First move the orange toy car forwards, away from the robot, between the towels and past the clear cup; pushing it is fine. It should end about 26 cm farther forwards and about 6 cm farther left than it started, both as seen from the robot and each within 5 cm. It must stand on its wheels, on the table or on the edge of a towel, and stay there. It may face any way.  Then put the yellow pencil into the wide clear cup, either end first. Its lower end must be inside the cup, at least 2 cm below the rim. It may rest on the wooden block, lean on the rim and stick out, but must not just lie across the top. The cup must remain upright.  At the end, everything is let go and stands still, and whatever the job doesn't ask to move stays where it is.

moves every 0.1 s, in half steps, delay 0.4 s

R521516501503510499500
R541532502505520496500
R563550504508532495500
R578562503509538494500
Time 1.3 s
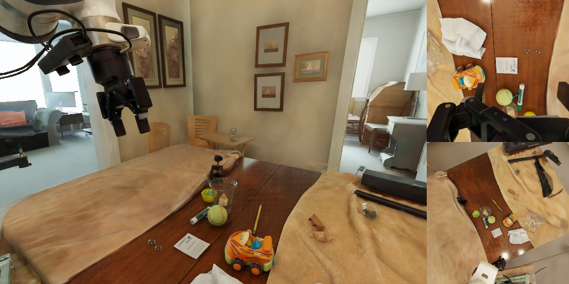C516 R459531356522597492421522557088e361453274

R573558503506534494500
R575558504506536494500
R579558506507536493500
R570550505504532493500
R572554504504534493500
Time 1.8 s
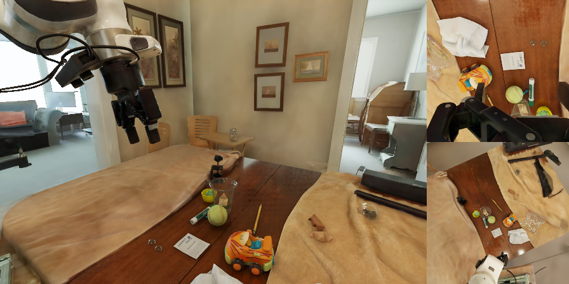C516 R467539356523597494432520570088e364450280

R576556506507536493500
R572546509505532491500
R576550509506534494500
R582552512506536494500
R576544514506532494500
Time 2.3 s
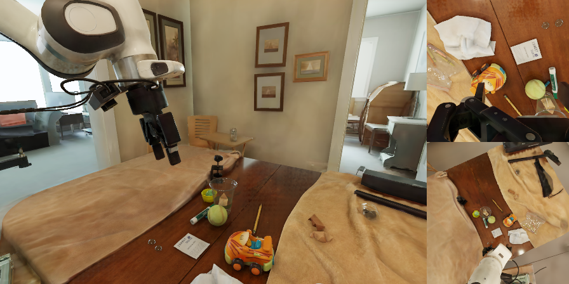C516 R477548356524597494447518583088e372446290

R580550514506534494500
R585552514507536493500
R579546513506532494500
R582552515506534494500
R587556515509536494500
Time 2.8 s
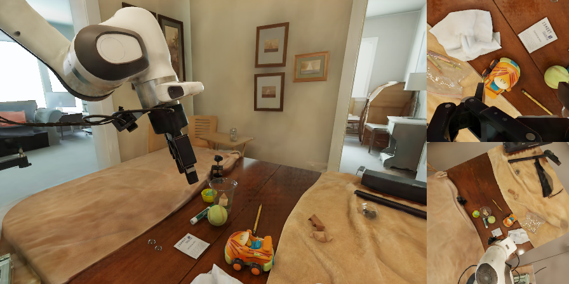C516 R489558356527596494468515594088e385443300

R579550516509532494500
R580556514509534494500
R583560513509536494500
R575554515508532495500
R575558515508532495500
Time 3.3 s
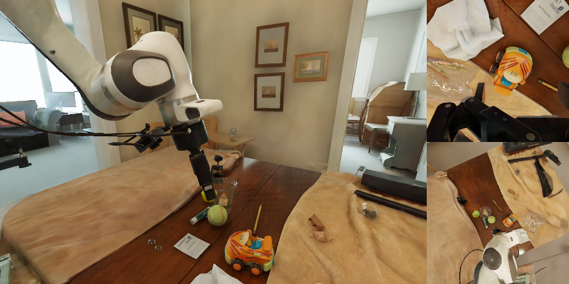C516 R501568357529595492490511599088e399443307

R572558513509530494500
R566554510509528494500
R557546507508524495500
R548540506505520496500
R544532505505516496500
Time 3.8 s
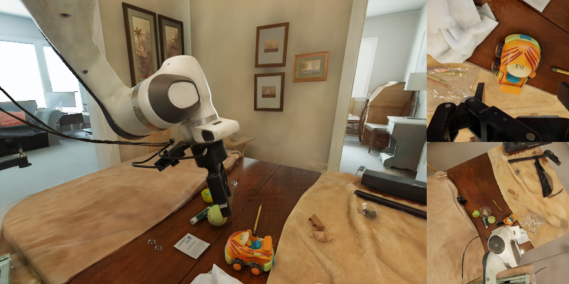C516 R512578358530595491510507599088e414446311

R538526507503514495500
R532522505503512495500
R529520506503510495500
R526518507503510495500
R526518507503508495500
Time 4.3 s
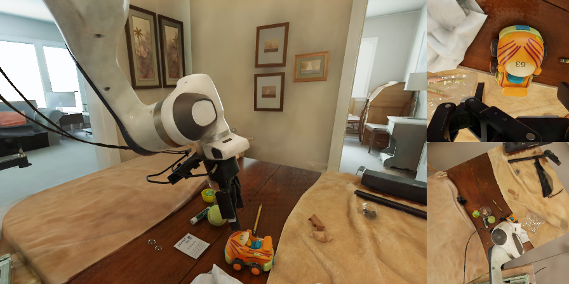C516 R517585357530595490523503597088e424450314

R526518507503508495500
R524514507500506496500
R519508507
R518504509
R516500508
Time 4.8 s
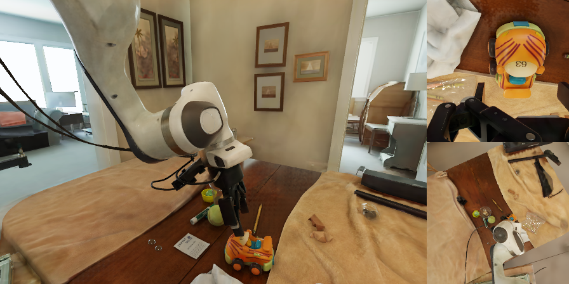C516 R520589357530595490529501596088e427452315

R516500505
R514500504
R512500503
R508502502
R505500503
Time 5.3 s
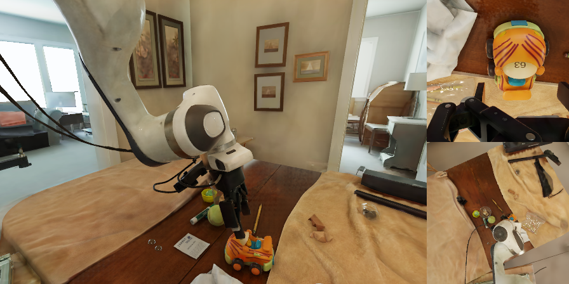C516 R520590358531595490530500595088e429452315

R502500501
hold
hold
hold
hold
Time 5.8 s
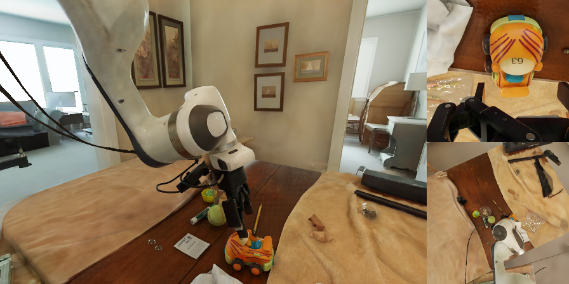C516 R522590358532594490530500595088e430453316

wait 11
R504524498
R508544495
R511556497500502500500
R515562502
R520556510
R523548512
R522540514
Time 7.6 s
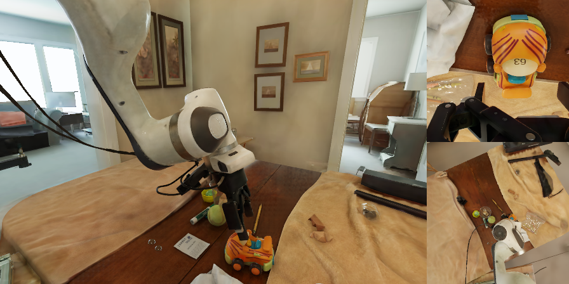C516 R522593356532594488531502595088e431454317

R522534514505500499500
R519530514505500499500
R519528514505500499500
R518528513505498499500
R515526514505498499500
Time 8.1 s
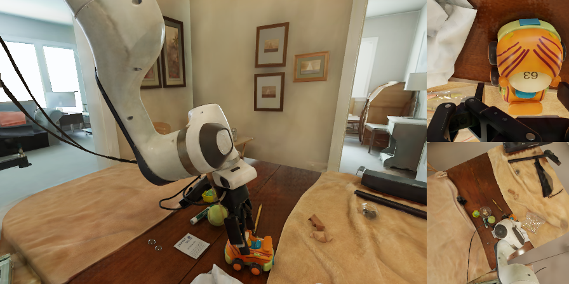C516 R524600355531594487532503595088e436458319

R513522513505498499500
R512516515505498499500
R511512516505498499500
R509510515505498499500
R508510514505498499500
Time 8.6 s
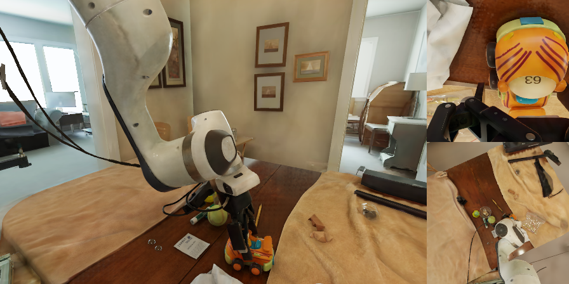C516 R525603355531594487532503595088e439460320

R508510514505498499500
R507510511
R505506508
R504504505
hold
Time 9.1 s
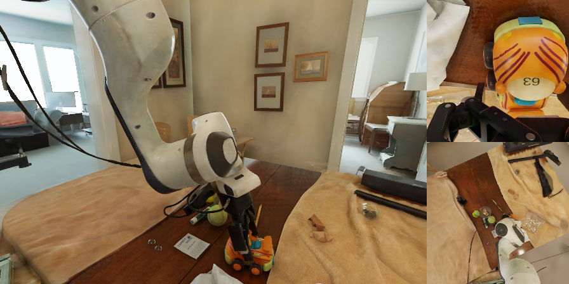C516 R525604356532594487532502595088e440460320

hold
hold
hold
hold
hold
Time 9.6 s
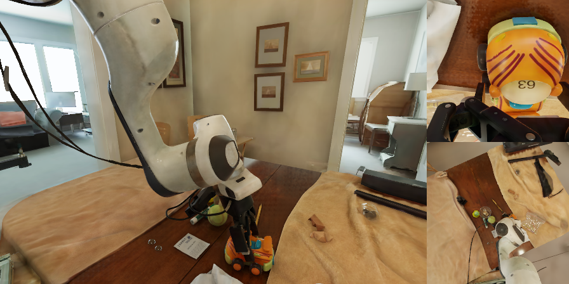C516 R526605357532594489531500595088e441462321

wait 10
R498498499500500500460
R498500499500500500460
R498500499500500500460
R498500499500502500460
R498500499500502500460
R498500499500500500460
R499474502500500500460
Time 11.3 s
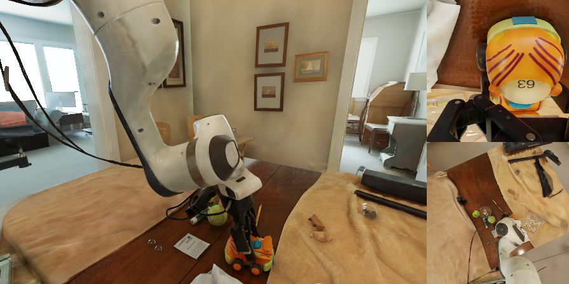C516 R527605357532594489531500595074e441462321

R501446505
R514430527500490500490
R521420546499478502490
R531438564498464503490
R542460573497456505490
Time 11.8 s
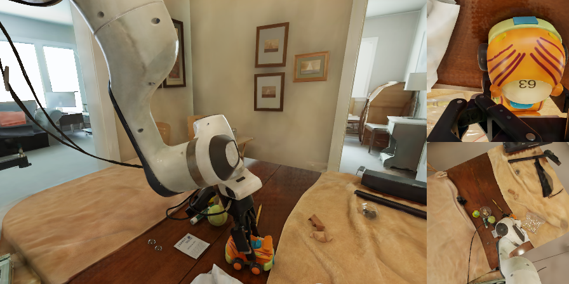C516 R527604357533594490532500595072e440461320

R536482552497466505490
R543498557497464505490
R548508567497458505490
R543510557497466505490
R550512568500462504490
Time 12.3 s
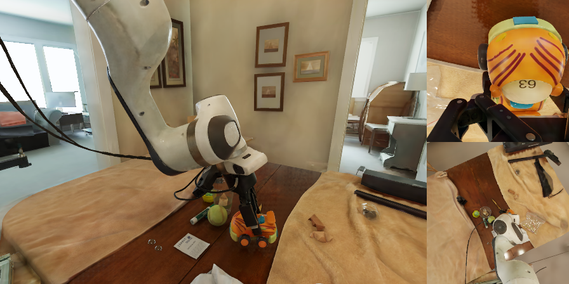C516 R531593368535594496513499599072e438459319

R555510576500458504490
R547508561500466504490
R552508569501464505490
R555508576500458504490
R549506562500466504490
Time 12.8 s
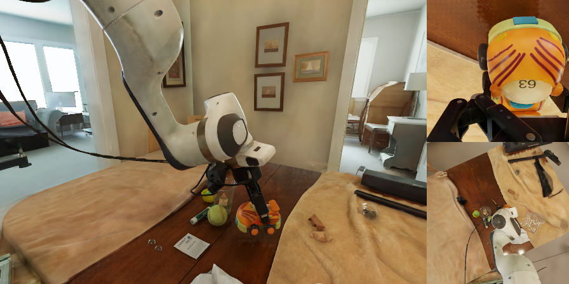C516 R537593378535594502490501600072e443463320

R553506570501464505490
R556506577501458505490
R547506564501466505490
R553506570501464505490
R556506577501458505490
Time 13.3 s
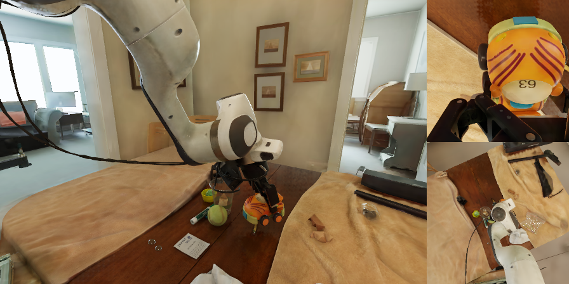C516 R543593390534594510468502595072e449469320

R547504564501466505490
R552504572504464505490
R555504578504458505490
R547504564504466505490
R554502573505464508490
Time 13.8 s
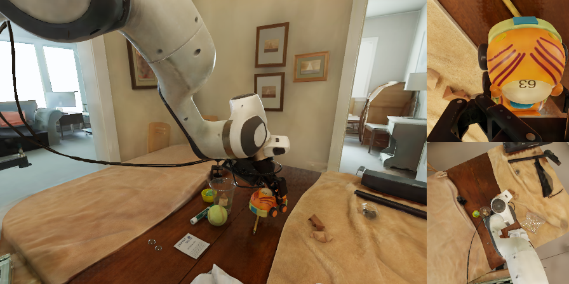C516 R549593401530594516447503585072e455477321

R558504578505458508490
R551502566505466508490
R552514565506470506490
R549526558506472506490
R544532558506474506490
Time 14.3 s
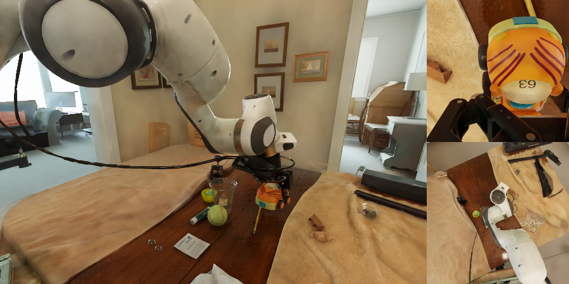C516 R555594412526594521429504570072e461487323

R535524547506480506490
R530526535507488504490
R525524525507494504490
R520522517506496506490
R518520513506496506490
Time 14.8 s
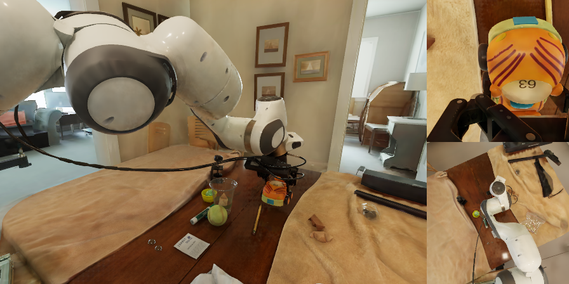C516 R561598421521595524418504557072e465498326

R519516511506496506490
R517516510504498505490
R516514512504498505490
R514514511504498505490
R514510508505498503490
